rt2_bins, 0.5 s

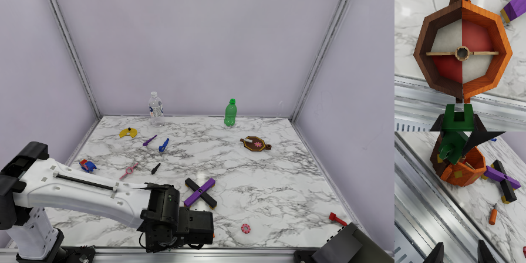R -39 -18 54, 83 34 -45, 55 -66 52, 30. L 44 77 87, 26 7 -96, 22 -98 -2, 30. Camera -174 1 659, 77 -1 -64, 0 -100 1

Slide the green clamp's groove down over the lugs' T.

0 128 128 128 128 128 128 172 128 128 128 128 128 128 205
